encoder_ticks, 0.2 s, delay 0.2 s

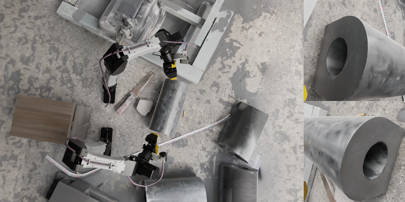R joints -15 74 49 -36 -47 7, 307 -127 172, 49 64 -59, 6 -70 -71, 94. L joints 30 109 91 -67 49 20, 385 255 177, 42 -62 -66, -3 -74 68, 94. Camera 276 -10 1188, -1 10 -100, 100 5 0
1882,2895,2602,1637,1509,2129,94,2392,3293,3080,1284,2607,2276,94

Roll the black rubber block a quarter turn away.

1853,2960,2534,1764,1341,2167,94,2413,3362,3066,1282,2743,2333,94
